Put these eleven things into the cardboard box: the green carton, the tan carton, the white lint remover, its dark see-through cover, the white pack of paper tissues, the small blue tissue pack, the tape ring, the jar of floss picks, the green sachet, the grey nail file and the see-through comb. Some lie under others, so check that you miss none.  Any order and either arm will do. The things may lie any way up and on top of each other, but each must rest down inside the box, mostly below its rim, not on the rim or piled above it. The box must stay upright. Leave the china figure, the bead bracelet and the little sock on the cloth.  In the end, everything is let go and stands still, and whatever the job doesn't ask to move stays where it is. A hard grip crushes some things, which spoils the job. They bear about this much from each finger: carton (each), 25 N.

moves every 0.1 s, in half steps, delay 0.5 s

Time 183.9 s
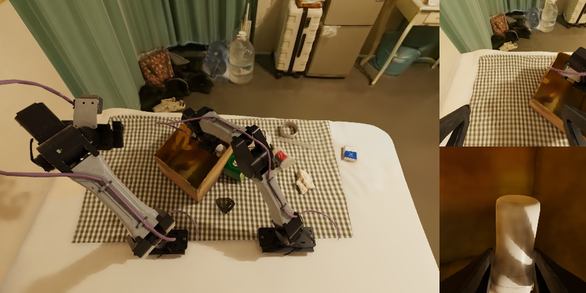C557 R491719392524595522554468578039 L418625347496559581600505502090

R507492519510498500500
R509490519510500498500
R511494516508500499500
R512498512508500497500
R514504510506500497500
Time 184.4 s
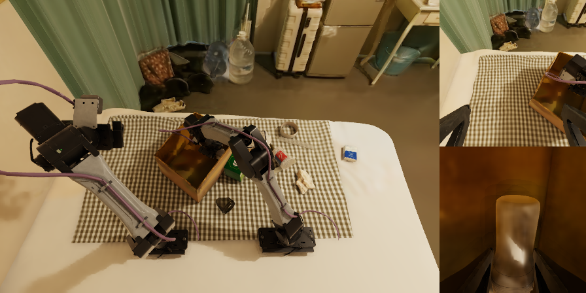C557 R490725393521594525554467577039 L418625347496559581600505502090

R514504510505500495500
R514500512505500495514
R514496512505500495512
R516496509503500495507
R516496507
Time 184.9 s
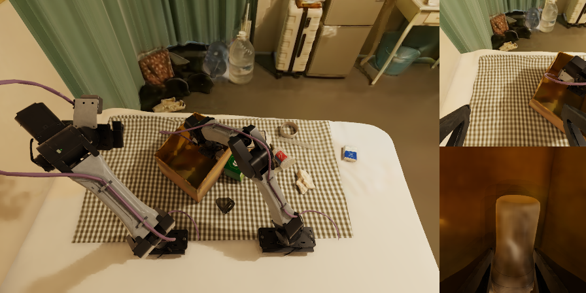C557 R490727394520594527554466577039 L418625347496559581600505502090

R517496505
R517496505501500494500
R515498503
R511496502
R506498499
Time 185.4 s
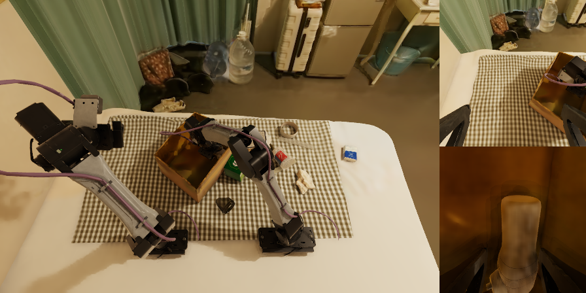C557 R490727395519594529555465576051 L418625347496559581600505502090

R504498497
R503498495
R501498496
hold
hold
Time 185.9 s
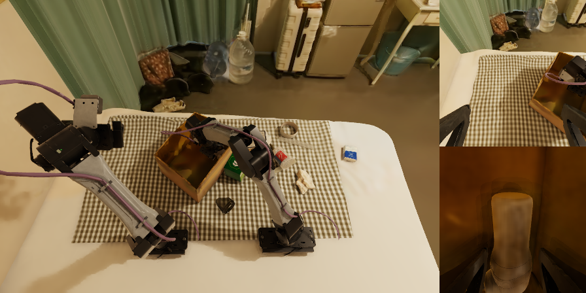C557 R491727396521593530554463576051 L418625347496559581600505502090

R498472500
R498444500
R496400503503500504500
R491360508507500507500
R491330508510500508500
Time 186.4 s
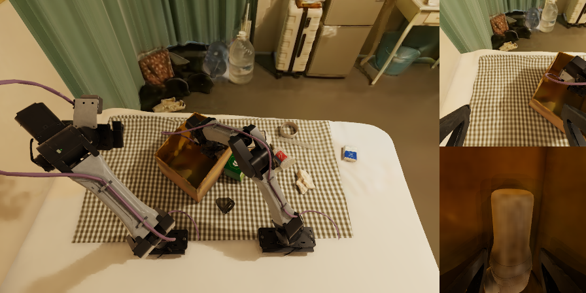C557 R492727395522593529553463576051 L418625347496559581600505502090

R494316503512500510500
R503330483510500508500
R513352461507500505500
R519388438497502505500
R515414424491504508500
